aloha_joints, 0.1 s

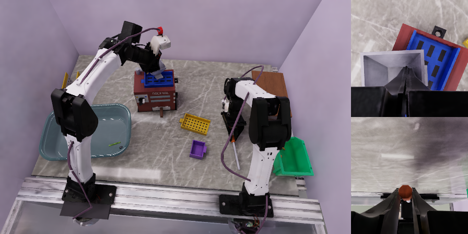R joints 8 122 87 -77 0 0, 272 -266 42, -35 -5 -93, 14 -99 0, 16. L joints -18 121 120 -47 30 31, 487 76 214, 41 -65 -64, -86 -50 -4, 0. Camera -104 -37 849, 49 3 -87, 7 -100 1
[-0.310, 2.115, 2.100, -0.829, 0.517, 0.545, 0.00, 0.132, 2.125, 1.520, -1.339, 0.001, 0.006, 0.18]

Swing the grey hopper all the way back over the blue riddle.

[-0.291, 2.069, 2.089, -0.976, 0.650, 0.695, 0.00, 0.132, 2.125, 1.520, -1.339, 0.001, 0.006, 0.00]
